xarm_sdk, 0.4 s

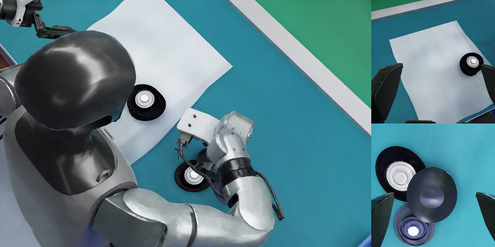R 231 -56 58, -11 20 -97, 93 36 -3, 81. L 153 279 237, 75 -32 -58, -36 -93 5, 82. Camera -51 -319 1230, 22 27 -94, 78 -63 0
right.set_servo_cartesian([230.6, -56.0, 58.1, -178.3, -13.3, 110.5])
right.set_gripper_position(840)
left.set_servo_cartesian([152.9, 278.9, 237.4, 174.8, -54.2, -16.8])
left.set_gripper_position(850)

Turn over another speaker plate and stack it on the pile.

right.set_servo_cartesian([233.2, -72.3, 56.3, -178.5, -12.3, 110.7])
right.set_gripper_position(850)
left.set_servo_cartesian([152.8, 279.1, 237.4, 174.8, -54.2, -16.9])
